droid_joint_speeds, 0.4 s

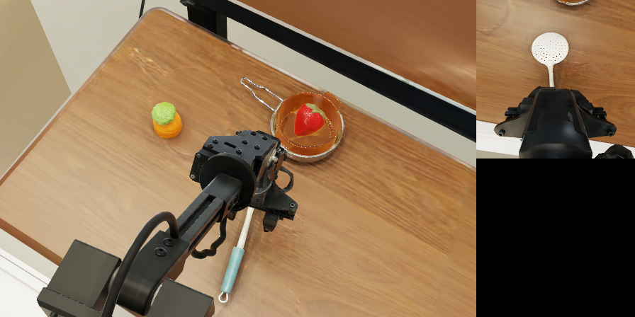R joints 6 3 35 2 54 -7, 252 29 82, -1 0 -100, 19 -98 0, 38. Camera -22 -110 857, 38 22 -90, 50 -87 0

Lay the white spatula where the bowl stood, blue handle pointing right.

[0.02, -0.02, 0.42, 0.05, -0.36, -0.01, 0.36]
